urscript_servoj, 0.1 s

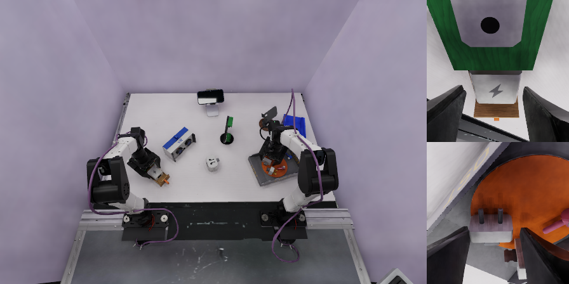R joints 7 94 58 -48 7 37, 271 -273 42, 13 -11 -99, -52 -85 2, 54. L joints 6 88 51 -53 0 -47, 219 301 39, 0 0 -100, 79 -61 0, 60. Camera -173 11 951, 52 -1 -85, -1 -100 0
servoj([0.1185, 1.6383, 1.0201, -0.8383, 0.1241, 0.6475]) # right
rq_move(97) # right
servoj([0.0999, 1.5367, 0.8850, -0.9281, 0.0001, -0.8129]) # left
rq_move(77) # left

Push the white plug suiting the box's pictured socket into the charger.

servoj([0.1258, 1.6493, 0.9960, -0.7799, 0.1304, 0.6630]) # right
rq_move(99) # right
servoj([0.1001, 1.5733, 0.8776, -0.9016, 0.0003, -0.8197]) # left
rq_move(79) # left
